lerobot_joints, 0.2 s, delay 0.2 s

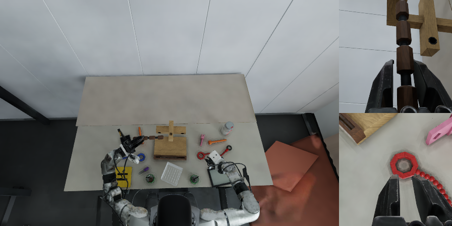R joints -44 -86 57 -2 68 12 26, 302 -198 56, 50 51 -70, 71 -70 -1, 14. L joints -40 54 5 25 4 -56 -41, 353 154 248, 62 -79 1, -7 -7 -99, 18. Camera 78 22 1104, 44 1 -90, 3 -100 1
{"right_j1.pos": -43.8, "right_j2.pos": -86.1, "right_j3.pos": 56.9, "right_j4.pos": -1.9, "right_j5.pos": 68.0, "right_j6.pos": 12.2, "right_j7.pos": 26.2, "right_grip.pos": 18, "left_j1.pos": -40.2, "left_j2.pos": 54.2, "left_j3.pos": 4.6, "left_j4.pos": 24.7, "left_j5.pos": 4.4, "left_j6.pos": -56.4, "left_j7.pos": -41.0, "left_grip.pos": 22}

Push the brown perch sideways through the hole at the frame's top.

{"right_j1.pos": -43.8, "right_j2.pos": -86.1, "right_j3.pos": 56.9, "right_j4.pos": -1.9, "right_j5.pos": 68.0, "right_j6.pos": 12.2, "right_j7.pos": 26.2, "right_grip.pos": 18, "left_j1.pos": -47.7, "left_j2.pos": 53.6, "left_j3.pos": 1.6, "left_j4.pos": 32.0, "left_j5.pos": 5.4, "left_j6.pos": -62.4, "left_j7.pos": -42.9, "left_grip.pos": 6}
